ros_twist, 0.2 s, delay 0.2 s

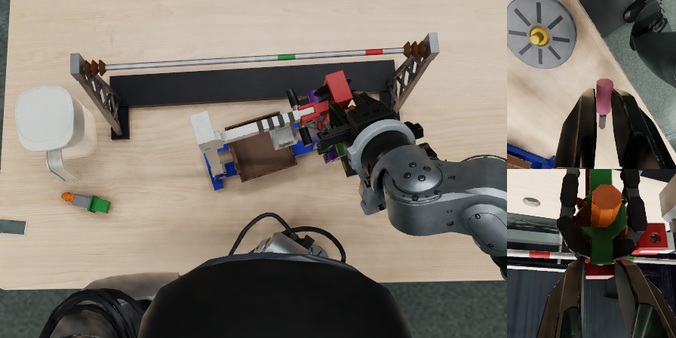R 295 -76 227, 68 25 -69, -34 94 0, 20. L 116 -4 39, -4 2 -100, -83 56 5, 11. Camera 109 20 821, 18 0 -98, 2 -100 0

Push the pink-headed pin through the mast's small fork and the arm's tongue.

right_twist: {linear: {x: 0.000, y: 0.000, z: 0.000}, angular: {x: 0.00, y: 0.00, z: 0.00}}
right_gripper: {position: 0.000}
left_twist: {linear: {x: -0.005, y: -0.018, z: 0.075}, angular: {x: -0.45, y: 0.01, z: -0.26}}
left_gripper: {position: 0.000}
